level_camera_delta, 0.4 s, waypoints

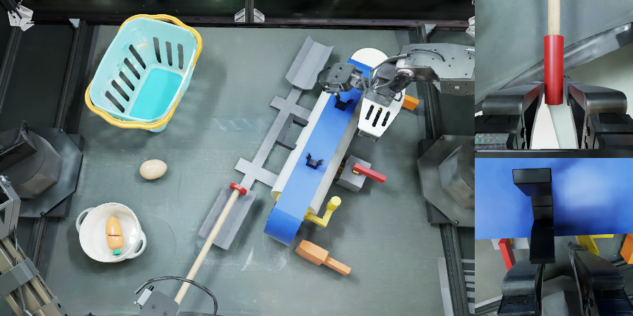R 265 757 362, 1 100 -1, 47 0 88, 23. L -150 792 -33, 15 94 31, 89 1 -46, 20. Camera 855, -1 93 36, 100 1 0

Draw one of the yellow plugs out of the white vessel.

R508498516501501502501 L500500500500499500480
